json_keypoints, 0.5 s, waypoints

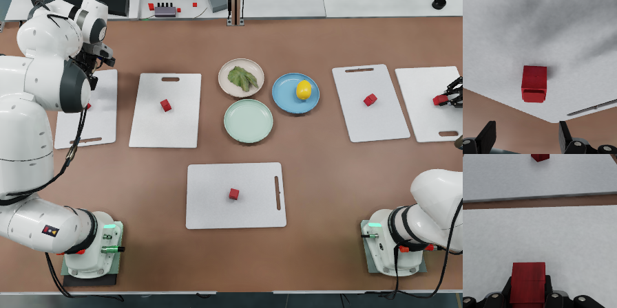R 523 -849 29, 0 68 -74, 100 1 1, 32. L 542 645 97, -56 45 -70, -61 -79 -1, 67. Camera -92 26 1038, 36 1 -93, -1 -100 -1
{"right": {"points": [522.6, -930.3, 117.6, 496.9, -849.4, 28.9, 548.7, -848.9, 29.5]}, "left": {"points": [609.5, 591.8, 180.5, 515.6, 611.2, 96.3, 568.7, 679.7, 97.5]}}

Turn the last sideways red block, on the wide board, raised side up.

{"right": {"points": [520.9, -921.1, 156.3, 511.7, -847.6, 61.4, 531.9, -847.8, 61.5]}, "left": {"points": [598.8, 593.2, 186.2, 502.2, 614.9, 105.5, 557.1, 682.5, 105.0]}}
